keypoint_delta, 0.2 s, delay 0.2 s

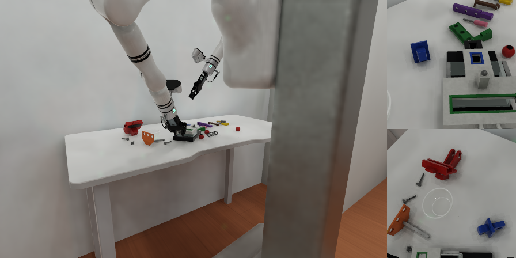R -7 84 1032, -52 84 -17, 20 31 93, 22. L -60 222 822, 19 71 67, 96 0 -28, 24. Camera 273, 0 24 97, 100 0 0

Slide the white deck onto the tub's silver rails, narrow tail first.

R500500500499498496501501504 L501500505488500504513500496
